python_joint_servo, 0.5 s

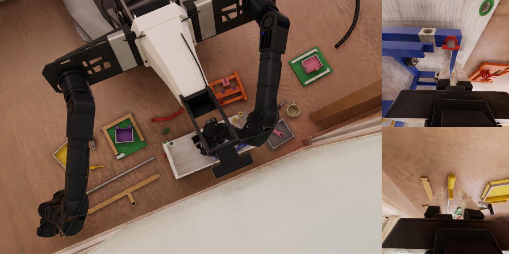R joints -42 136 -88 -2 50 57, 215 -594 57, -3 24 -97, -100 -6 1, 33. L joints -41 134 -85 -7 49 60, 203 74 48, 1 25 -97, -100 4 0, 8. Camera 328 -115 1494, -13 6 -99, 42 91 0
right.servo_j([-0.740, 2.370, -1.541, -0.031, 0.872, 0.988])
right.gripper.move(0.033)
left.servo_j([-0.723, 2.338, -1.475, -0.130, 0.861, 1.054])
left.gripper.move(0.008)

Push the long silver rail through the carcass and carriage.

right.servo_j([-0.729, 2.386, -1.554, -0.043, 0.865, 1.000])
right.gripper.move(0.034)
left.servo_j([-0.717, 2.345, -1.491, -0.127, 0.858, 1.058])
left.gripper.move(0.000)
